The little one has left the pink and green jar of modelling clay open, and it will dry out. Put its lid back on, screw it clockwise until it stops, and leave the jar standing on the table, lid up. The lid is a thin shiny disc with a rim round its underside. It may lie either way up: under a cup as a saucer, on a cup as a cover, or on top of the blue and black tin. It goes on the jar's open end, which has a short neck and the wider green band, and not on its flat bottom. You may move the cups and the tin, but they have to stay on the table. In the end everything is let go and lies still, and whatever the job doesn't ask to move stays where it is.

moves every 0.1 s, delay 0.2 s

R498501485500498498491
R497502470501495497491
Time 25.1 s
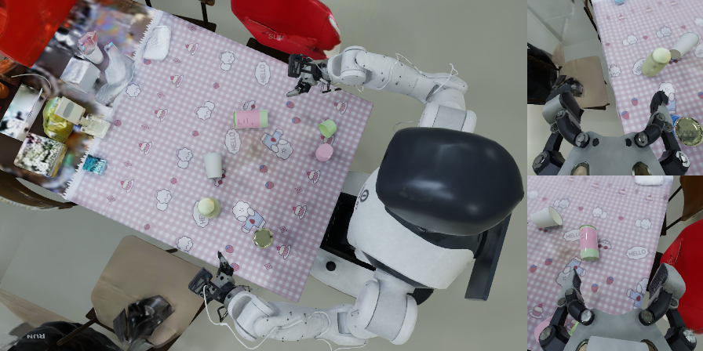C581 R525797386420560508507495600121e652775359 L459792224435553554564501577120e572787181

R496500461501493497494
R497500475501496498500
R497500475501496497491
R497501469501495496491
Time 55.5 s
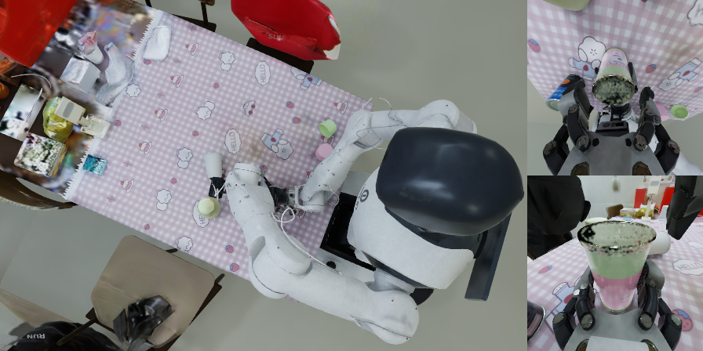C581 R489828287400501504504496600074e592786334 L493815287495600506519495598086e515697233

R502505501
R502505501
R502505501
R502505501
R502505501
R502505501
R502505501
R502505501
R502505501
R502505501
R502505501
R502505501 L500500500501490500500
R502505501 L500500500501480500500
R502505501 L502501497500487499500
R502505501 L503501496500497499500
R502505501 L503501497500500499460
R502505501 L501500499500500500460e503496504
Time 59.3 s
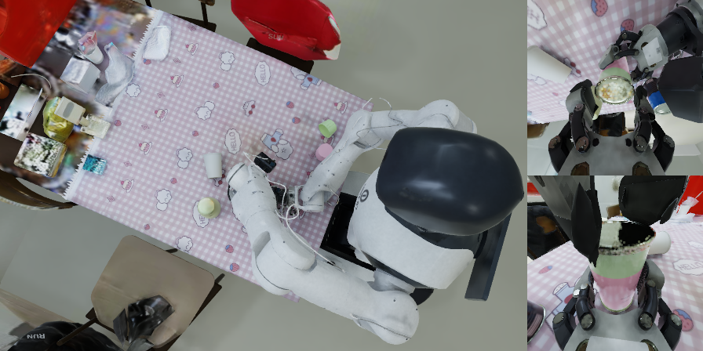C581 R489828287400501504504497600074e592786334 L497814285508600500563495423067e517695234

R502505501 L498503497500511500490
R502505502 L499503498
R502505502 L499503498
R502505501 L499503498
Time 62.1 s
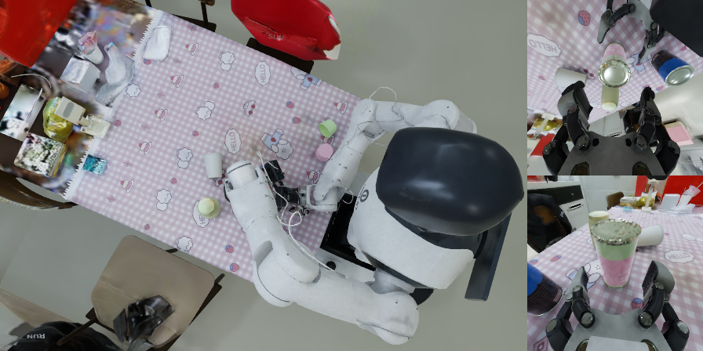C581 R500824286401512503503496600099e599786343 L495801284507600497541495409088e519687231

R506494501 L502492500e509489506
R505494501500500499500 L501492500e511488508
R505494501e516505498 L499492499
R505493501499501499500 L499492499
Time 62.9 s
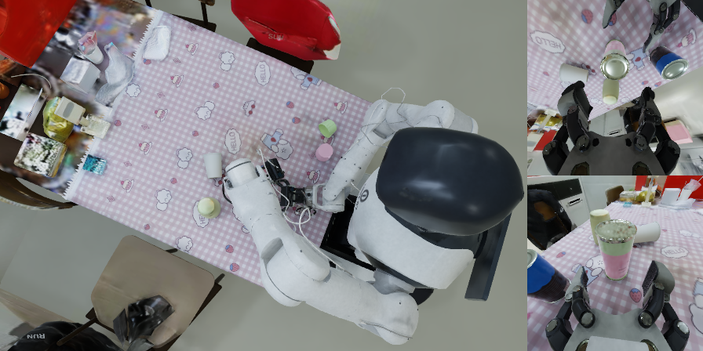C581 R505822286402518504504497600099e609789343 L496796284507600498541495409088e523682232

R499497501
R499496500
R499496500
R499496500
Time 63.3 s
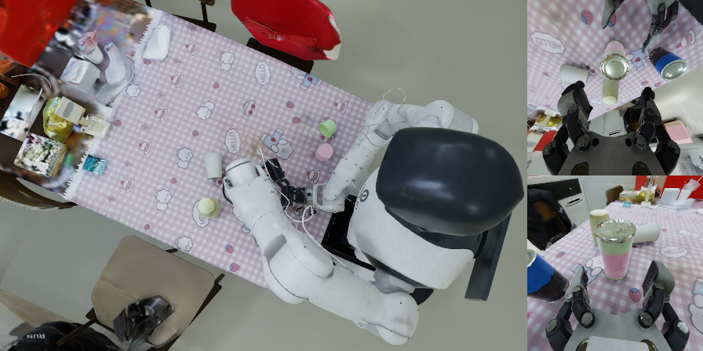C581 R505822286402517504504497600099e611790343 L496796284507600497541494409088e524681234

R498496500
R498496500
R499497501
R499497501
R499497500
R499497500
R499497500
R499497500
R499497500
R499497500
R499498500
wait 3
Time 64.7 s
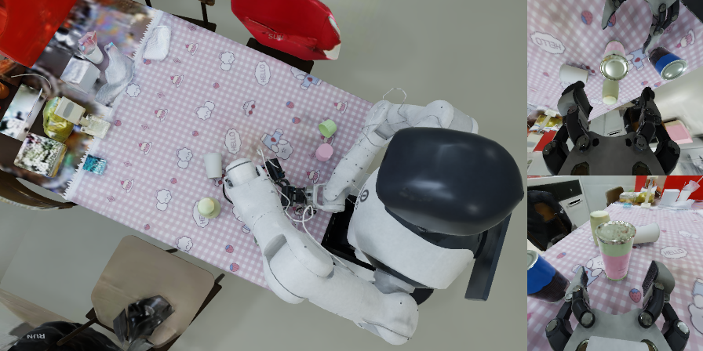C581 R505822286402517504504497600099e611790343 L496796284507600497541494409088e524681234

hold
hold
hold
hold
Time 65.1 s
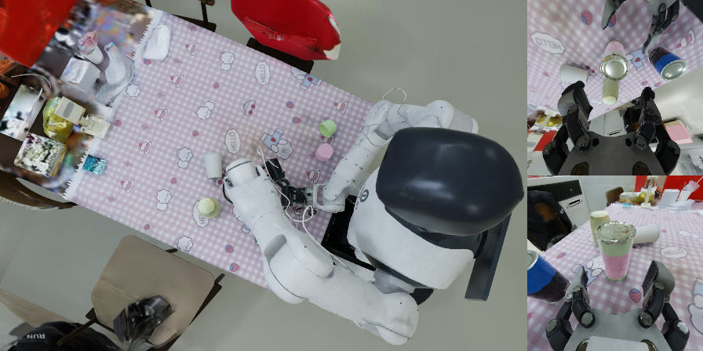C581 R505822286402517504504497600099e611790343 L496796284507600497541494409088e524681234

done
